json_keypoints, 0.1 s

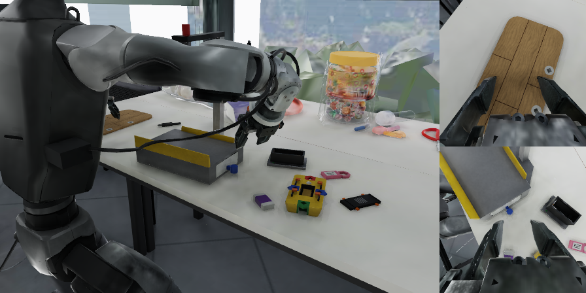R 268 -219 86, 23 52 -82, 91 -41 0, 45. L 285 319 29, 56 26 -79, 44 -90 1, 69. Camera -289 -607 359, 71 59 -38, 64 -77 0
{"right": {"points": [240.1, -281.2, 185.4, 238.3, -206.1, 86.4, 297.3, -232.3, 86.5]}, "left": {"points": [217.9, 288.0, 123.5, 304.3, 279.5, 29.5, 265.3, 359.5, 28.5]}}

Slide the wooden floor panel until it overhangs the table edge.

{"right": {"points": [237.7, -294.9, 218.7, 224.7, -203.7, 126.7, 316.1, -246.3, 126.8]}, "left": {"points": [217.7, 287.4, 113.7, 304.2, 278.7, 19.6, 264.9, 359.1, 18.7]}}
